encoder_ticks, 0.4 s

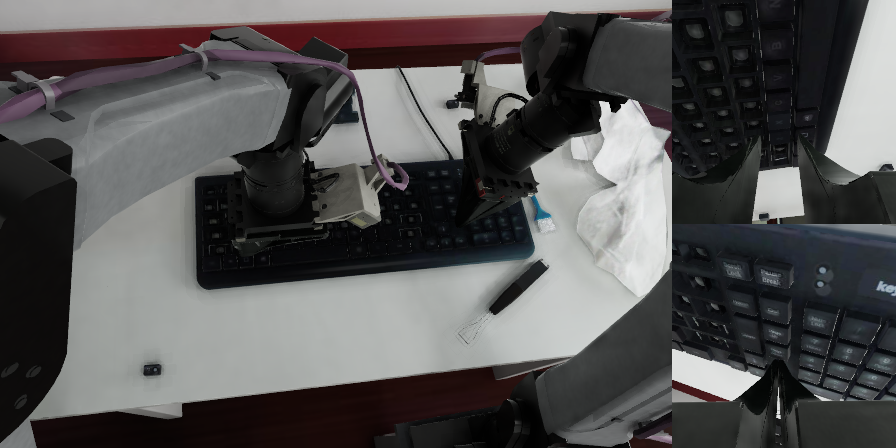R joints -14 105 65 -54 -20 -13, 268 -244 32, 2 34 -94, -3 -94 -34, 0. L joints -40 116 84 -61 5 52, 268 20 34, -10 -3 -99, -99 4 10, 27. Camera 45 -1 558, 40 -14 -91, -16 -98 8
1888,3239,2785,1438,1824,1904,0,1590,3370,3001,1356,2104,2640,27

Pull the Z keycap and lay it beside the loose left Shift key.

1885,3242,2745,1459,1831,1901,0,1592,3390,3001,1354,2106,2642,26
